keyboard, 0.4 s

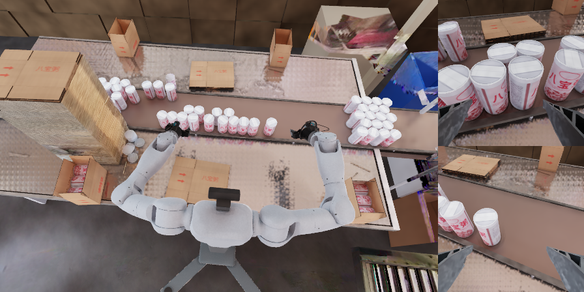R 458 1113 691, -23 63 74, 96 1 29, 82. L -204 1204 755, 23 56 80, 96 3 -29, 83. Camera 1365, 1 89 46, 100 -1 0

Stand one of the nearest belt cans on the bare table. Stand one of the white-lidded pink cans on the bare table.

R> a65 f65 w53 k6 l2 L> d98 f4 w11 q3 l1
